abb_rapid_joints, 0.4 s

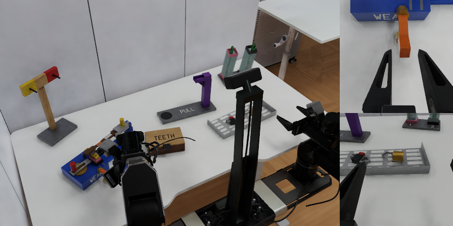R joints 1 2 0 -1 2 0, 126 -322 113, 100 3 -3, 3 -100 0, 97. L joints -17 62 -26 13 25 -29, 210 339 75, 65 24 -72, 35 -94 1, 32. Camera -504 504 922, 68 -36 -65, -48 -88 -1
T_ROB_R: MoveAbsJ [0.6,1.6,-0.4,-0.8,1.9,-0.2], vmax, fine, tool0;
T_ROB_R: g_MoveTo 97.0;
T_ROB_L: MoveAbsJ [-16.7,61.8,-25.6,13.1,24.7,-29.5], vmax, fine, tool0;
T_ROB_L: g_MoveTo 32.3;

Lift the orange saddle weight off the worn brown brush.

T_ROB_L: MoveAbsJ [-13.7,64.6,-23.0,7.6,22.9,-27.3], vmax, fine, tool0;
T_ROB_L: g_MoveTo 32.1;
